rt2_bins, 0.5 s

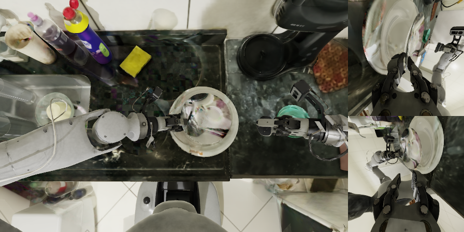R 362 -242 322, 16 90 -41, -8 -40 -91, 29. L 375 -17 254, 16 -81 -57, 9 -56 82, 4. Camera 294 0 857, 17 3 -99, 1 -100 -3

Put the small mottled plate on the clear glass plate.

0 128 128 128 128 128 128 194 126 125 105 128 133 128 255
